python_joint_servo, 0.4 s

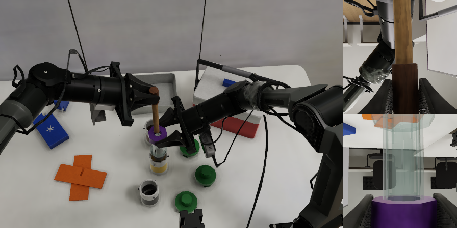R joints 25 106 -56 81 58 50, 261 15 177, -10 89 -45, -99 -12 -1, 46. L joints -19 80 -63 -67 58 -91, 263 28 338, 14 -90 -42, 99 16 0, 20. Camera -211 34 919, 58 -6 -81, -10 -99 0
right.servo_j([0.433, 1.853, -0.980, 1.422, 1.018, 0.869])
right.gripper.move(0.046)
left.servo_j([-0.338, 1.402, -1.107, -1.161, 1.021, -1.596])
left.gripper.move(0.020)

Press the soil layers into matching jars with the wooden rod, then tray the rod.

right.servo_j([0.434, 1.834, -0.999, 1.408, 1.034, 0.906])
right.gripper.move(0.000)
left.servo_j([-0.337, 1.387, -1.180, -1.126, 1.068, -1.675])
left.gripper.move(0.000)
